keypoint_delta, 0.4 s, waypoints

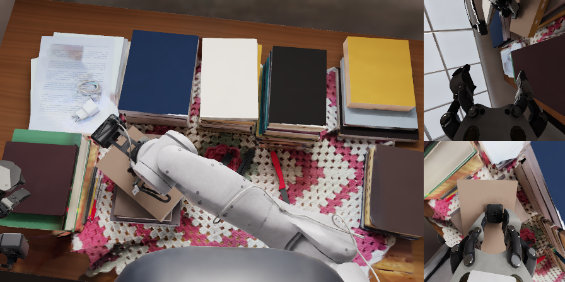R -170 879 233, -38 88 29, 62 1 79, 34. L -372 736 144, 59 34 74, -21 94 -27, 95. Camera 1001, 0 96 29, 100 0 0

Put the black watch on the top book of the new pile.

R495509504485500478520501521 L500500500499504499501496501
